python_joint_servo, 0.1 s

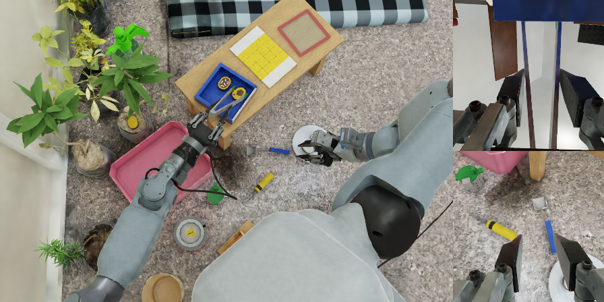R joints -107 -10 -11 112 55 30 12, 203 -353 190, 52 37 -77, 58 -82 -1, 32. L joints 28 -69 49 -76 140 20 -15, 416 -251 314, 23 -97 -1, 97 23 -1, 32. Camera 96 18 1436, 19 -16 -97, -65 -76 0
right.servo_j([-1.864, -0.181, -0.191, 1.947, 0.963, 0.520, 0.218])
right.gripper.move(0.032)
left.servo_j([0.485, -1.211, 0.862, -1.327, 2.436, 0.356, -0.255])
left.gripper.move(0.032)

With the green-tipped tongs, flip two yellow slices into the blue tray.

left.servo_j([0.474, -1.193, 0.854, -1.379, 2.431, 0.326, -0.238])
left.gripper.move(0.030)
